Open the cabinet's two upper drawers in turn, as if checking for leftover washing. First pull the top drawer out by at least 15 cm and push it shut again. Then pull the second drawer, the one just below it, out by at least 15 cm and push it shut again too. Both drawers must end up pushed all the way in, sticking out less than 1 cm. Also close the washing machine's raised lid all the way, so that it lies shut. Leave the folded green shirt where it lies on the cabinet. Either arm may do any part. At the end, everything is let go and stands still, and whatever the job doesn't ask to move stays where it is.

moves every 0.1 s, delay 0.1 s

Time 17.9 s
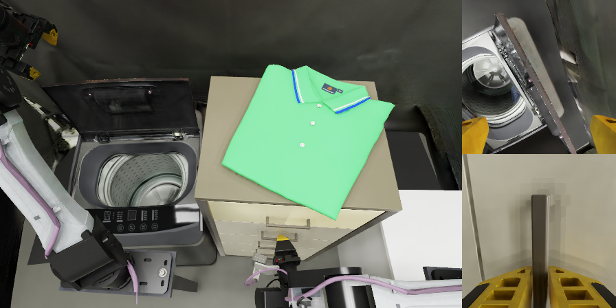C562 R530722288490527596499404527011 L384623375498595531532471590077

R496498488 L482571516498467487500
R495499476499500500490 L487565512500477491500
R495499463497500500490 L489558510501486495500
R494499446495499500490 L493549507501492498500
R494499435493498501490 L496545503500496498500
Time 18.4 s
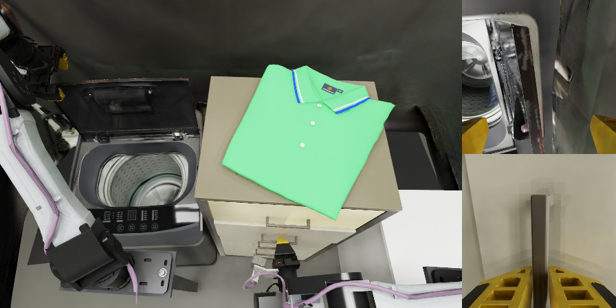C562 R530722283492526596500404527011 L378650380499595530500470595077

R493499429491498501490 L498539498499497498500
R493499425489499501490 L499533496498498498500
R493499425488500501490 L500524495498498498500
R493499427488502501490 L500517495498498498500
R493499436488503501490 L501515493497499498500
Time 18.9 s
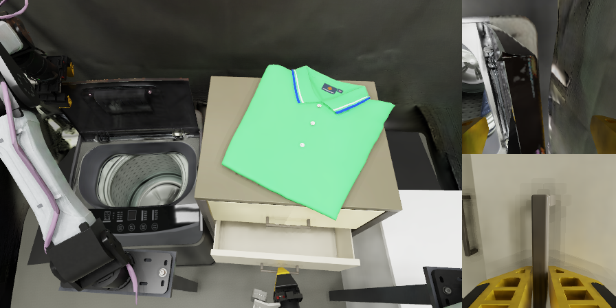C562 R528722263488530594500405531011 L377657382498595532498468595077

R493499443489503501490 L502515491496499498500
R494499455489504500490 L502515491496499497500
R494499465491504500490 L503516490496499497500
R495499476492504500490 L502514491496499497500
R495499483493504500490 L502511492497499498500
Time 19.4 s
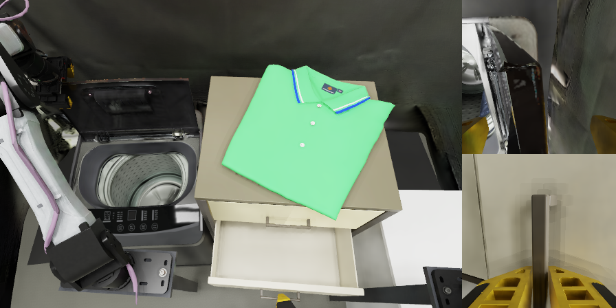C562 R527723247487536593500407536012 L377658381498595531498469595077

R495499487494504500490 L502505496
R495499488494503500490 L502501498
R495499488494503500490 L501498500
R495499489494503500490 L501498501
R495499489494503500490 L501498501
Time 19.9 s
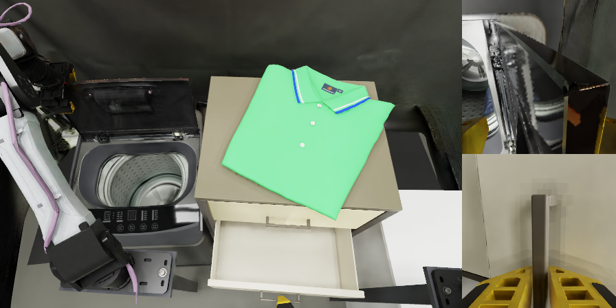C562 R527723247488536592500407537012 L377661380500596529496471596077

R495499489494503500490 L500498501
R495499490495503500490 L500498501
R495499490495502500490 L500498501
R495499490495502500490 L500498501
R496499492496501501490 L500498501
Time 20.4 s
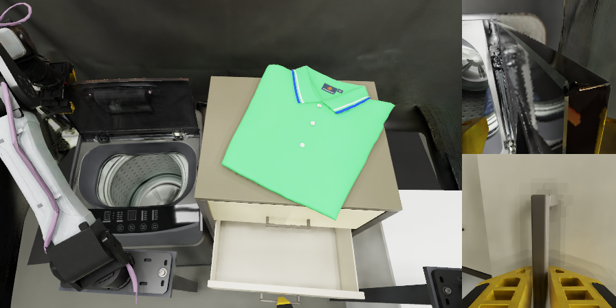C562 R527723246489538592500408538012 L377661380500596529496471596077

R495499492496501501490 L500498501
R495499492496501501490 L500498501
R495499492496501501490 L500498501
R495499492496501501490 L500498501
R495499492496501501490 L499498501
R495499492496501501490 L499498500
R495499492496501501490 L499498501
R496499492496501501490 L500498501
R496499492496501501490 L500498501
R496499498497501501490 L500497494502500500488
R496499504 L500496486503500500488
R497499516499501500490 L501495472506500501469
R498499526501501500490 L496485466512500502475
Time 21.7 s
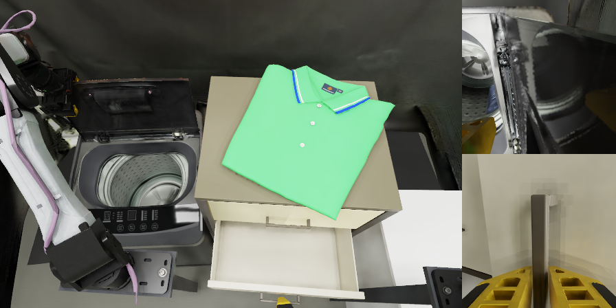C562 R527723246489539591501408539012 L379664375502596529495471596054

R500499541503501500490 L495487455515501503478
R500498555506501499490 L494494453517502503491
R501498566508501499490 L493500456520502505495
R501498571509500499490 L492503460522503506500
R501498568510499500490 L492507465524504507500
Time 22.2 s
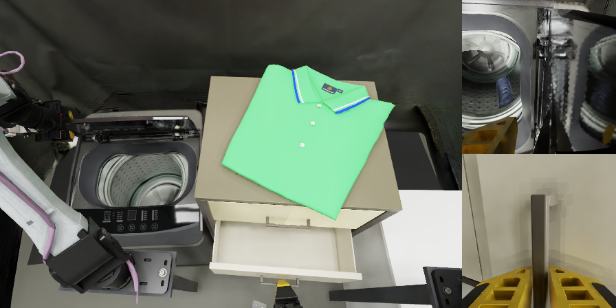C562 R528723259491538592501407538012 L381666350503593537490463592032

R501497563510498500490 L489509470526504509500
R500497552510497500490 L487512477527504510500
R499497544510496500490 L486514482527505511500
R498497534509496500490 L487522487526506511505
R498497526507497500490 L489531486524506510505
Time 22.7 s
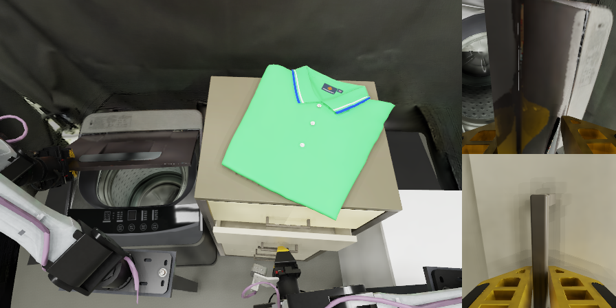C562 R529722281492531595501405531011 L382678330502584555488446583033

R498498519505497500490 L491533489523505510509
R498498515505498499490 L491530493523505510506
R498498512504498500490 L492525500521506510507
R498498510503498500490 L492521504520506510500
R498498509 L491517508516506510505
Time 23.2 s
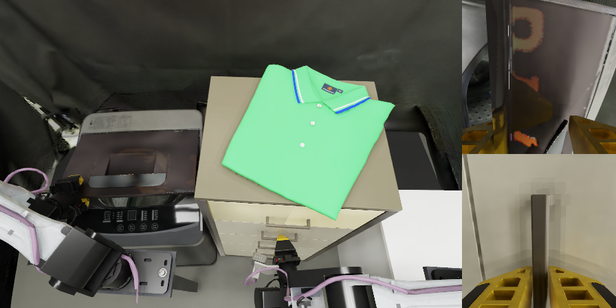C562 R530722288491528596500404528011 L383697319500574568487433573045

R498498510 L491514508514506509500
R498498511 L491508501512505508500
R498498512 L492503494511505508500
R498498509 L493497487510504507500
R498498506 L495495483508504507500
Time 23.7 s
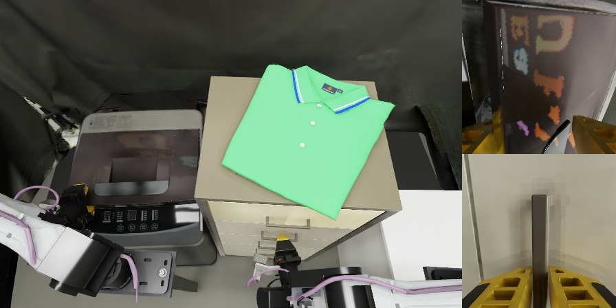C562 R530722288488527596499404527011 L382705316499568573490427568049

R498497504501502499523 L498494483507505506500
R497497502501502499523 L503494484506505505500
R498496500501502500518 L507490482504505503500
R506496497 L510486480501505501500
R510495492 L509469484499505500515
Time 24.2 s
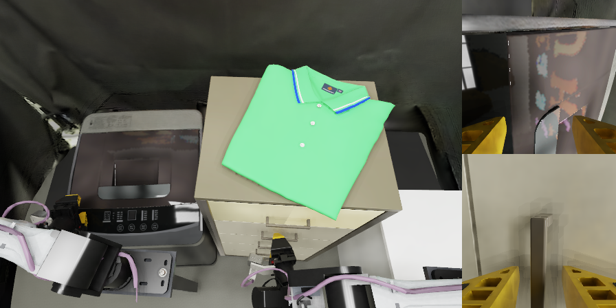C562 R527722289488526596497404526033 L379704308495565576493424565049

R509493487 L503451491497505502515
R506488475499502503517 L498443501497505503530
R504484466497502504517 L497446504496503503522
R506478457495503504532 L502463504495502500521
R509476452492504503523 L508476503495502498510
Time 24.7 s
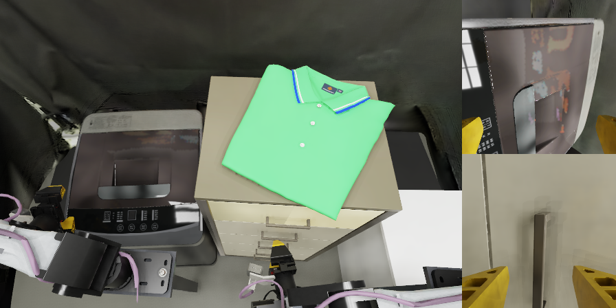C562 R525719280487529595497404528055 L378686305495567574497426567087

R515477457492505501528 L510490500496501496505
R520478464492506499516 L509497499497500496500
R523483478495507498515 L506499499498500497500
R523487486496507498507 L504498500
R520492495498506498500 L502497501
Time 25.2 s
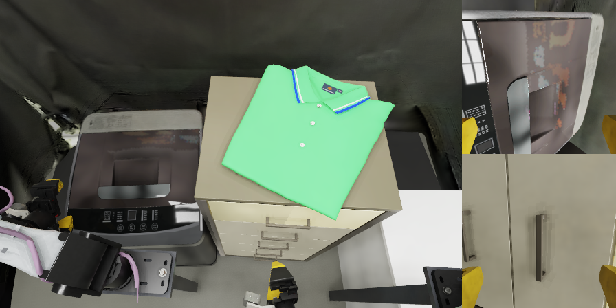C562 R522712263485537592500407538092 L380682306498570571495429570094

R517494500499505499500 L501497501
R514495502500504499500 L501497501
R513495503501504500500 L500498501
R512495503501503500500
R511495503501503500500
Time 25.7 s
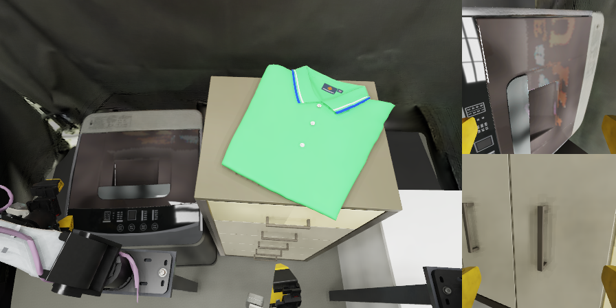C562 R525711262488539591500408539094 L381682306498571571496429570094

R509496502
R507497502
R505499501
R503500500
hold
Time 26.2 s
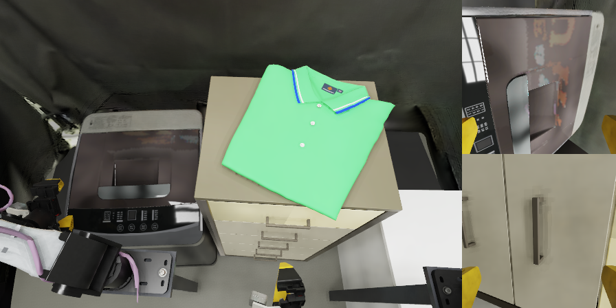C562 R527710262490538592501408538094 L381682306498571571496429570094

hold
hold
hold
hold
hold
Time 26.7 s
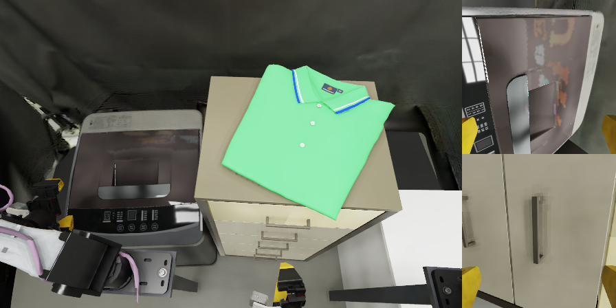C562 R527710262490538592501408538094 L381682306498571571496429570094

hold
hold
hold
hold
hold
